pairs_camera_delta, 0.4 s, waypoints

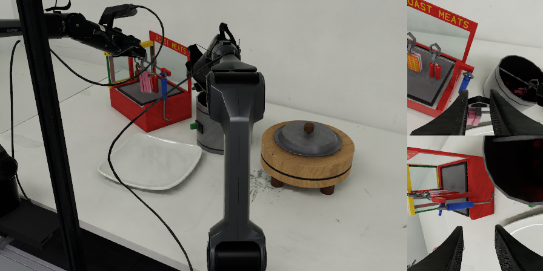R -24 -145 1247, -32 19 93, 39 92 -5, 30. L -175 -222 1256, 61 15 78, 78 6 -62, 21. Camera 711, 0 -87 -50

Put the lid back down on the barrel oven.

R: position x=+55 y=+15 z=-12 rotation rx=+0.2 ry=+4.9 rz=-9.2 grip=+1 | L: position x=+56 y=-6 z=+11 rotation rx=+2.6 ry=+4.3 rz=+9.2 grip=-21
